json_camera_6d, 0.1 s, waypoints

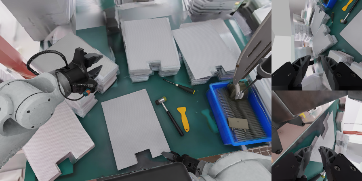R 128 277 707, -70 -9 71, -54 -59 -61, 25. L -120 -94 535, 46 -47 75, -20 77 60, 30. Camera 790, 0 -41 -91
{"right": {"position": [0.128, 0.277, 0.707], "rotation": [-0.466, 0.806, -0.366, -0.538, -0.586, -0.606], "gripper": 0.025}, "left": {"position": [-0.120, -0.094, 0.535], "rotation": [0.865, 0.427, -0.264, -0.199, 0.774, 0.601], "gripper": 0.030}}

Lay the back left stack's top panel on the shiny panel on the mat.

{"right": {"position": [0.132, 0.290, 0.697], "rotation": [-0.470, 0.802, -0.369, -0.540, -0.591, -0.598], "gripper": 0.027}, "left": {"position": [-0.121, -0.095, 0.535], "rotation": [0.865, 0.428, -0.264, -0.199, 0.774, 0.601], "gripper": 0.030}}
